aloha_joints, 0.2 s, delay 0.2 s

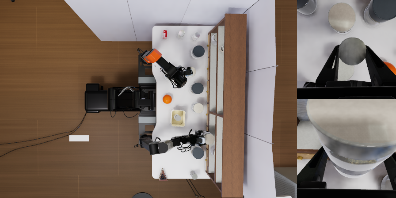R joints 11 104 -46 -36 -8 4, 455 -265 143, 94 2 -35, 3 -100 1, 79. L joints -43 101 -113 82 24 -48, 260 184 214, 50 7 -87, 15 -99 1, 41. Camera 10 55 2001, 1 -3 -100, 100 2 1
[-0.753, 1.765, -1.977, 1.435, 0.423, -0.836, 0.44, 0.186, 1.806, -0.803, -0.627, -0.140, 0.077, 0.84]

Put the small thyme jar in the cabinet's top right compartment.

[-0.797, 1.796, -1.741, 1.171, 0.410, -0.813, 0.30, 0.161, 1.955, -0.951, -0.611, -0.125, 0.066, 0.68]
